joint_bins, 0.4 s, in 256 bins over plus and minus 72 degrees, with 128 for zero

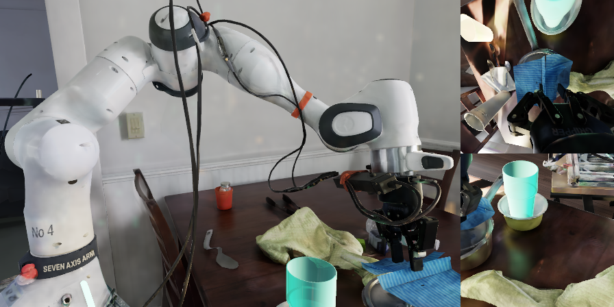R joints 3 48 -55 -102 33 131 -27, 444 -499 150, -13 -20 -97, 56 80 -24, 44. Camera -139 -618 475, 69 69 -20, 70 -71 -4

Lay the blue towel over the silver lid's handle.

129 128 127 128 128 127 128 126
